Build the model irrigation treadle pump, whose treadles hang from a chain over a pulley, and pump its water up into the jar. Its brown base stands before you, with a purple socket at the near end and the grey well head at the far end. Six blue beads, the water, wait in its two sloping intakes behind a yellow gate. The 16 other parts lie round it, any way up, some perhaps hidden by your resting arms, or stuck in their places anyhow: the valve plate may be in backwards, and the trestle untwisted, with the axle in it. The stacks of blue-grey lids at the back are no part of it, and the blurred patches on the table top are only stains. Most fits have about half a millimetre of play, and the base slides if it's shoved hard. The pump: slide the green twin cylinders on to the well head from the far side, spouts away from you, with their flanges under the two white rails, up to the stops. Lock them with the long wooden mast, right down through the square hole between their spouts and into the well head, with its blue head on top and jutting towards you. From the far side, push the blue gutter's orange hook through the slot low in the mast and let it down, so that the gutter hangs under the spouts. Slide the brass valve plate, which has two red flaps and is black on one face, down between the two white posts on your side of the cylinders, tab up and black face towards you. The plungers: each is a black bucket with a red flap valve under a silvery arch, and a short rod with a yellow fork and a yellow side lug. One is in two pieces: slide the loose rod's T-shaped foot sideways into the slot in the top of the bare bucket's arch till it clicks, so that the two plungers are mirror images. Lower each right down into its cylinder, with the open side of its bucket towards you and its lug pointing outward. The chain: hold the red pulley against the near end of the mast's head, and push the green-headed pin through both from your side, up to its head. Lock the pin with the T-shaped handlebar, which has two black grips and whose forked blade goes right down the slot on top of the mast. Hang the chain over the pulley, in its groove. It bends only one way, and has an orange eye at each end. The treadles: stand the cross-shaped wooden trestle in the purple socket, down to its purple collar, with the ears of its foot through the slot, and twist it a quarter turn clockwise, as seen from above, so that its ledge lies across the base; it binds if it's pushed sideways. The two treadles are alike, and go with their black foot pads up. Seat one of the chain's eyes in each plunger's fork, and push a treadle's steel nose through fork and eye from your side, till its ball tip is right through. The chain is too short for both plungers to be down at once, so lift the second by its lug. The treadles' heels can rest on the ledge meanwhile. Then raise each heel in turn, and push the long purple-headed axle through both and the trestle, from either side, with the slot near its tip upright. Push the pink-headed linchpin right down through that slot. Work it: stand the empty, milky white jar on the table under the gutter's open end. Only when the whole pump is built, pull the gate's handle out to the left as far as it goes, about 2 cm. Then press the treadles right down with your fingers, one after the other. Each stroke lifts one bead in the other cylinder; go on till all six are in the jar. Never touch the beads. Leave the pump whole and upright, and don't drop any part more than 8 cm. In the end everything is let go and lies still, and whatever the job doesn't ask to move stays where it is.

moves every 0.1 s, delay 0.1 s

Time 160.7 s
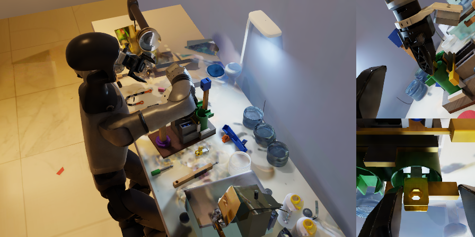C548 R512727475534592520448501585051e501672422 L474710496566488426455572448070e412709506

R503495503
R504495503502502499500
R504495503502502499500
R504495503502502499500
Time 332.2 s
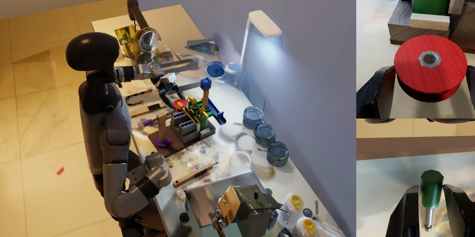C548 R480754416495592539458462583018e460714365 L501746490558541429423500437053e432720505

R499501500499500501484
R499501499499500501484
R499501499499501501484
R499501499
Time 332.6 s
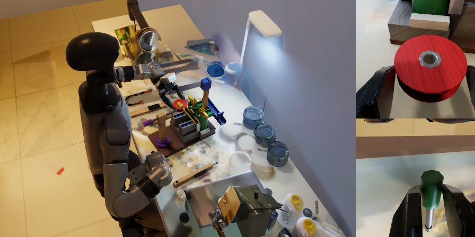C548 R480754416495592539458462582016e461714365 L501746490558541429423500437053e432720505

R499501499
R498501499
R498501499
R499501499
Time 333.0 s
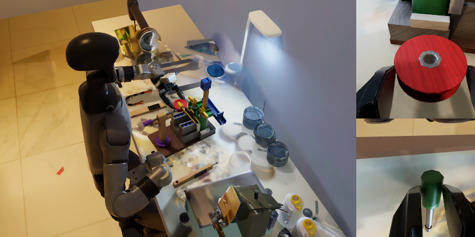C548 R480754417495592540459462583016e461714365 L501746490558541429423500437053e432720505

hold
R499501499
R499501499
R498495499 L500504500
R498489499 L500508500
R498483500 L500512500
R499482502 L499513500
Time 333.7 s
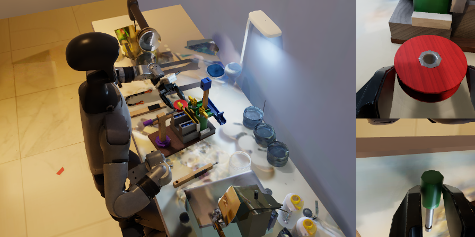C548 R480752416495593537459464584016e462712364 L501748490559540429423500436053e432721504

R499487502 L499510500
R499492502 L499509500
R500496502 L499509500
R500498501 L499509500
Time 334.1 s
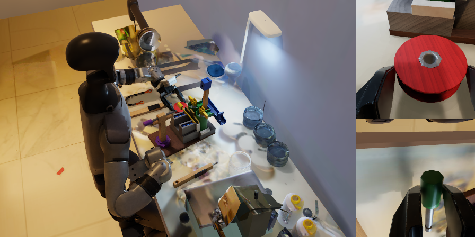C548 R479748416495592538459463583016e463709363 L501751490559540429423500436053e433722503

L498507500501501501514
L498504499501501501508
L499502499500501500506
L499502499
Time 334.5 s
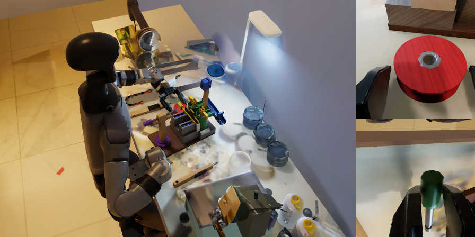C548 R480748416495592538459463584016e463709363 L501752490558540429423500436062e434722503

L499502500
L499502500
L500502499501501501500
L500502498502502502500
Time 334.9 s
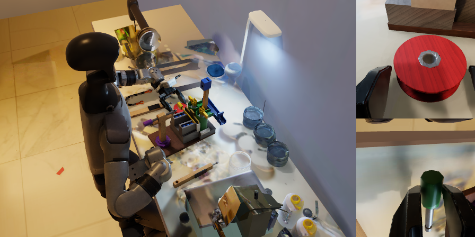C548 R479748416495592538459463583016e463709363 L501752490558540429423501437062e434722503

L500503498503502503500
L499503497503502503500
L500502498503503502500
L500502498503503502500
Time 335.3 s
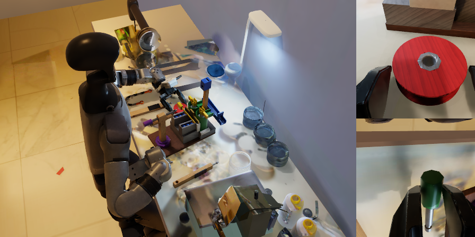C548 R479748416495592539459463583016e463709363 L502752489556542429422500438062e435722503

L500503499503503502500
L498504499503502503500
L499503499503502503500
L499503499503502503500
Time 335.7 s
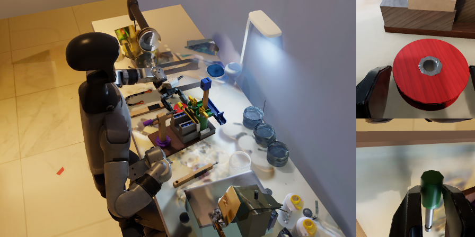C548 R479748416495592539459463583016e463709363 L502753489554545429420501440062e436722503

L500502499502503502500
L500502499503503502500
L500503499503503502500
L499504499503502503500
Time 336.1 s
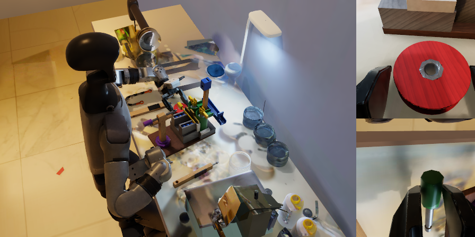C548 R479748416495592539459463583016e463709363 L503753488551547428418501442062e437721504

L499503499502502502460
L498503500501501502460
L499501500501501501460
L499501501501500501460
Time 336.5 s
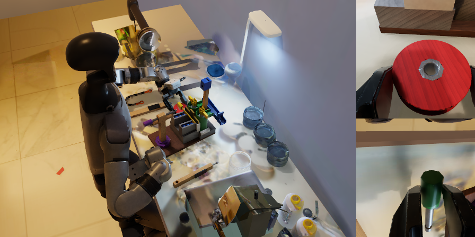C548 R479748416495592539459463583016e463709363 L503753488549549428417500444055e438721504

L499501501501500500460
hold
hold
hold
hold
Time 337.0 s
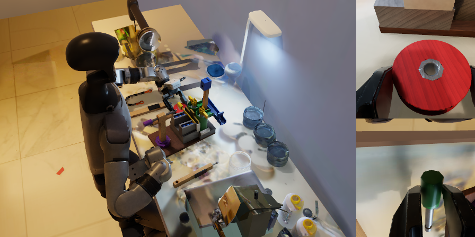C548 R479748416495592539459463583016e463709363 L503753488549549428417500444055e438721504

hold
R502490496503498499490 L499493500
R504481493506497499490 L499484500
R506468493511495500490 L499475501497499500490
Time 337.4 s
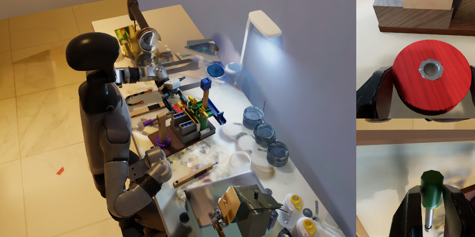C548 R480746415494592540458462582016e463708362 L502752488549550429417501444055e437720505

R509460495515494500490 L499469501493499500490
R509452500518493500490 L498463502488498500490
R509447504520492500490 L497458501484498500490
R506446511521490500490 L496453499480498501490
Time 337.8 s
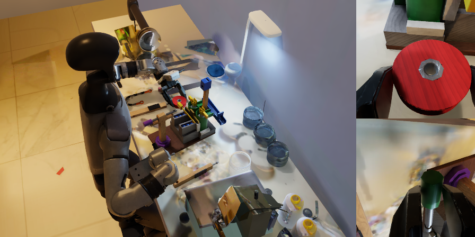C548 R482732414490584553452449571016e465701359 L501742489549545426418496443055e435717507

R505448517522490500490 L495451497478499501490
R501454524521490501490 L495452494477500503490
R499459528520490502490 L495454492476501503490
R496468528516492503490 L495456489477503505490e500487507
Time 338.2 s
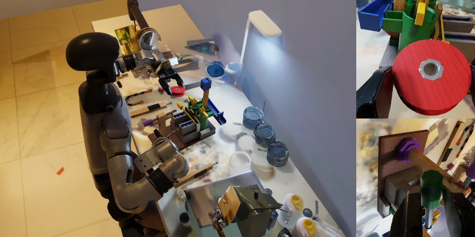C548 R483715421482569571442435549016e471696360 L500727488549527417419480445055e434714509

R496475527513494503490 L494458487478504505490e500487507
R496483523510495503490 L494462484478505506490
R497487521508495502490 L494465481478506507490
R498490519507496502490 L494466480479508507490
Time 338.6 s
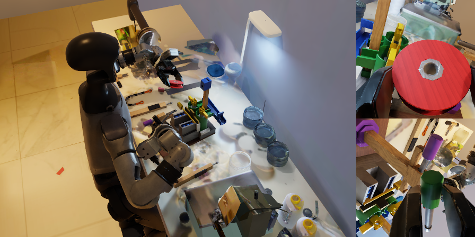C548 R482706430474557578439428532016e478695363 L498713484544509411419461456055e434711511

R498491519506497502490 L493468478480509508490
R498493520506497502490 L493471476481510508490
R498493520506497501490 L493474474481511509490
R498495521506497501490 L494476473482512509490
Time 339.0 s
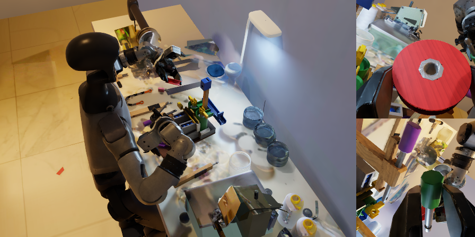C548 R480703437469550581438425523016e483697366 L496703476535492407420446475055e437711511

R498497521505498501490 L493479472483513510490
R499499514503499501490 L493482471484514510490
R501499507 L493485473486513509490
R503499502 L494488480489510506490
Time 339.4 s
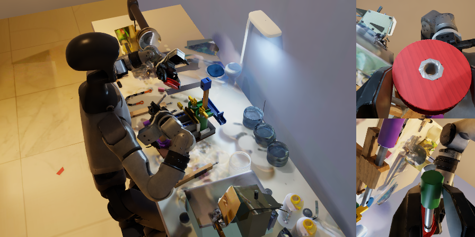C548 R478702442465546582438423517016e487699370 L494697466523477405424435498055e442713509

R503498502 L495491484492509505490
R503498501 L497492485493508504490
R503498501 L497493486493507504490
R503498501 L498494489494506503490
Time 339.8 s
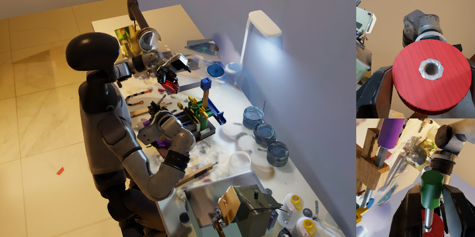C548 R478702443465546581439423517016e487699370 L493695460515470406429431511055e445715507

R503498501 L498495494496504502490
R503498501 L499496495497504502490
R503498501 L500496495496503502490e508508491
R503498501 L500496494496504502490e509509490
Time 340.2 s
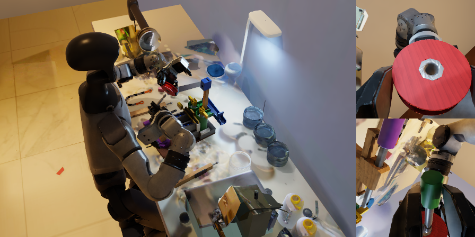C548 R478702443465546582439423517016e487699370 L492694457511467406431429516055e447716506

R502498501 L500496495497503501490
L501499495498502502490
L501498495497502501490
L500497497497502501490
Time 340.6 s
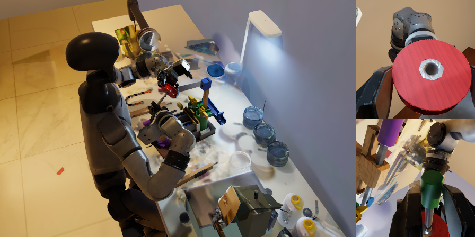C548 R479702443465546582439423517016e487699370 L492694455509465407433429520055e449718503

L500497499
L500496499
L500496499
L499496499
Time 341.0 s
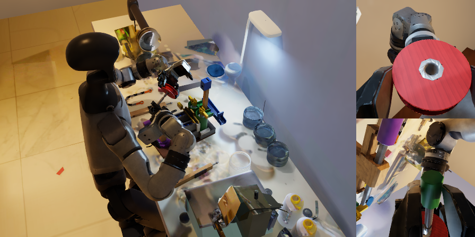C548 R479702443465546582438423517016e487699370 L493694454509465407433428521055e449719503

L499497500
L499497500
L499497500
L500497499e502500499
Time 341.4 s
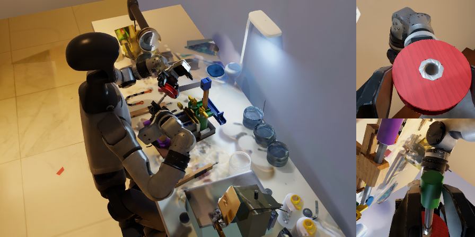C548 R479702443466546582438423517016e487699370 L493694454509464407433428521055e449719503

L500497500e502499499
L500497500e502499499
L500496500e502499499
L500496500
L500497500
L500497500
L500497500
L500497499
L500497499
L499497500
L499497500
R501501501 L499497500
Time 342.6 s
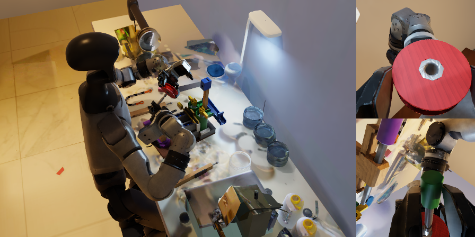C548 R479702443466546582438423517017e487699370 L493693454509464407434428521055e450719503

R502501502501500499490 L500498500
R503502503 L500498500
R503503503501501499490
R502502502
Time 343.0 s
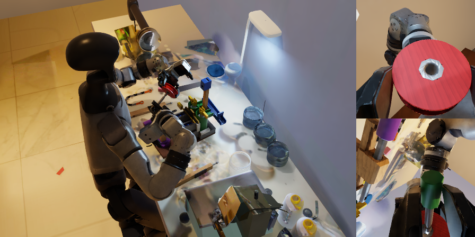C548 R480702444466545583438423516017e488700371 L493693454509464407434428522055e450718503

R501502500
hold
hold
R501499501
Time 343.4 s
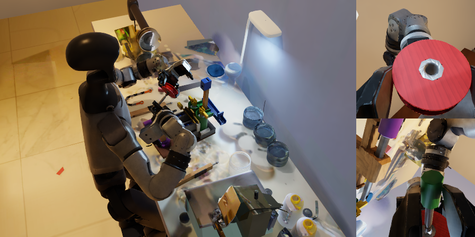C548 R480702444467544583438423516017e488701372 L493693454508464407434428522055e450718503

R503497503499500501490
R503498503
R503498503
R504498504
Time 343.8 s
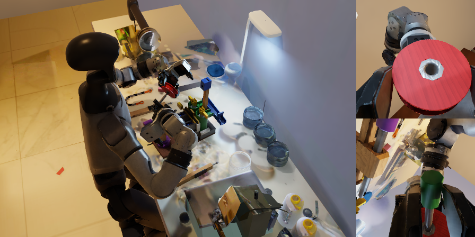C548 R481701445467545583437424516017e489700372 L493693454508463407434429523055e450718503

R504498504
R504498505
R505497505
R504498504
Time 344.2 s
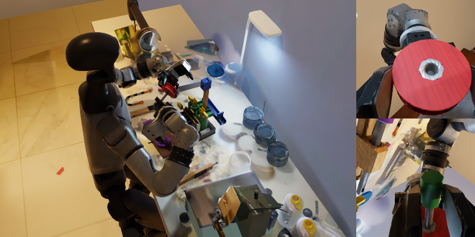C548 R482700447467545583437424516017e491699374 L493693454508463407434429523055e450718503

R504498504
R505497505
R505498505
R505498505
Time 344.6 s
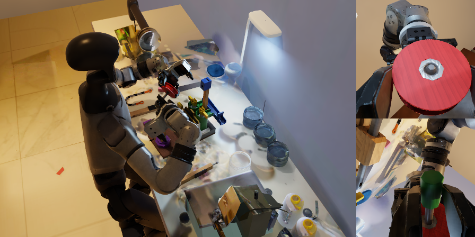C548 R483700448467545583437424516017e493698375 L493693454508463407434429523055e450718503

R505497505
R504498504
R504498504
R505497505
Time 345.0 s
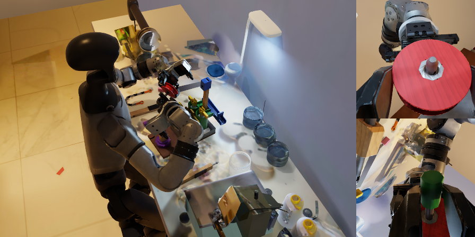C548 R485699450467545583438423516017e494698377 L493693454508463407434429523055e450718503

R504498504
R504498504
R505497505
R504498505
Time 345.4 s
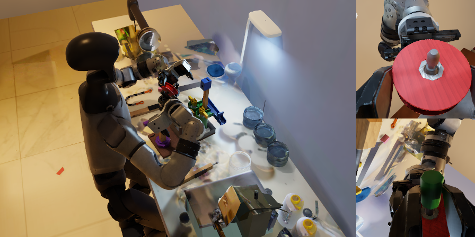C548 R486698451467545583438423516017e495697379 L493693454508463407434429523055e450718503

R504498505
R504498505
R504498504
R503499502
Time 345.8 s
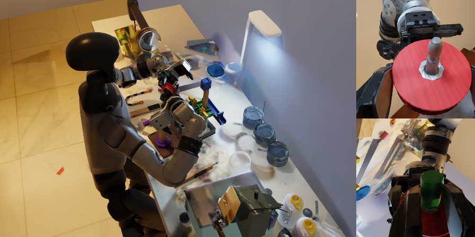C548 R488697453467544583438423516017e497697380 L493693454508463407434429523055e450718503

hold
hold
hold
hold
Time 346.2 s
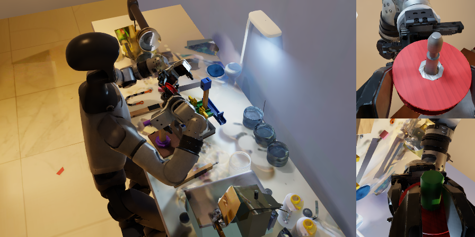C548 R488697454467544583439423516017e497697381 L493693454508463407434428523055e450718503

L500500500500500499518
L500500500500500499518
L500500500501500500514
hold
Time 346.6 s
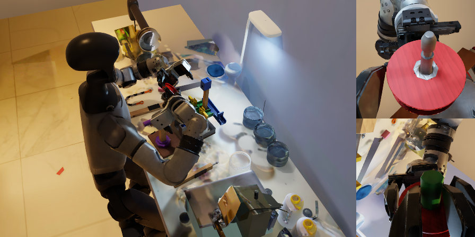C548 R488697454467545583438423517017e497697381 L492693455508463408434429523071e450718503

hold
hold
hold
L499503508
